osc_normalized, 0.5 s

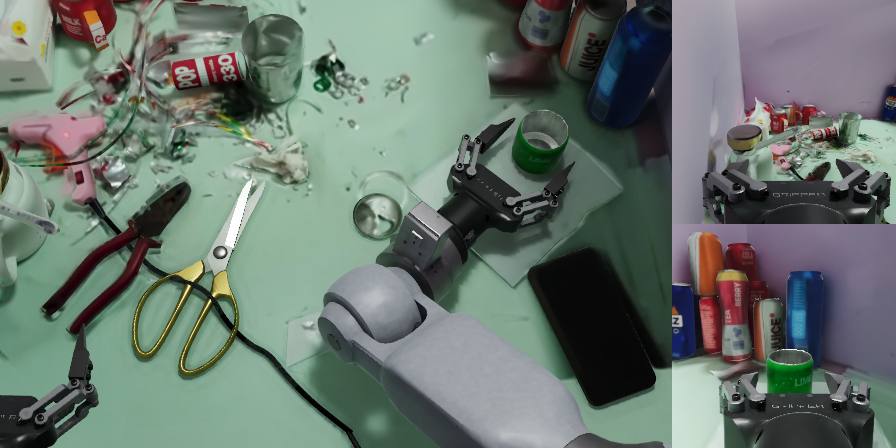R 619 -293 34, 64 -75 -15, -76 -65 0, 79. L 422 230 176, 96 -13 -26, -14 -99 -2, 102. Camera 84 1 1017, 43 -5 -90, -12 -99 0

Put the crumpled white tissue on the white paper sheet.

[-0.494, 0.304, 0.194, 0.043, 0.038, 0.019, -0.56, 0.295, -0.341, -0.141, 0.015, 0.104, -0.113, -1.00]
